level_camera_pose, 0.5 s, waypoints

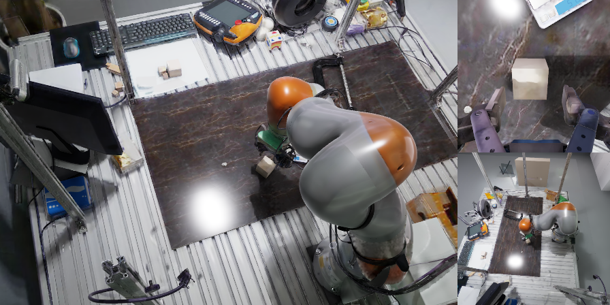R 238 1259 604, 1 100 -1, 78 -1 -62, 65. Camera 1349, 6 89 44, 100 -7 0
R559815401501600499578499438065

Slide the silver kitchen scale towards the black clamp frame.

R584818405504599491599495488064
